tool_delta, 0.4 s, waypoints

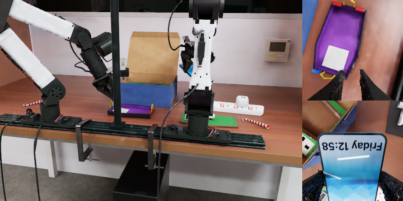R 180 210 1085, -17 92 37, 90 -1 44, 76. L -136 283 928, 45 89 8, 3 8 -100, 21. Camera 367, 0 31 95, 100 -1 0

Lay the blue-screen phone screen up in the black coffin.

R470362497522501452458 L472497417518549471501
